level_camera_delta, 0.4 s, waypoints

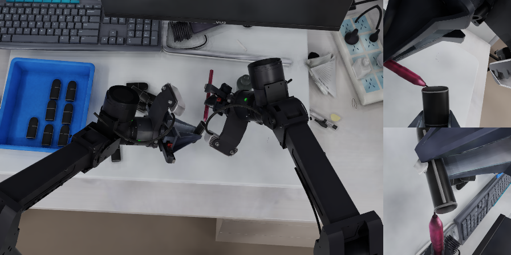R 40 992 408, -64 69 33, -68 -71 17, 8. L 4 1003 343, 91 41 10, 30 -44 -85, 20. Camera 1110, 0 94 34, 100 0 0

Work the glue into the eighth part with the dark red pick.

R498492502502500502492 L500500500500500500488
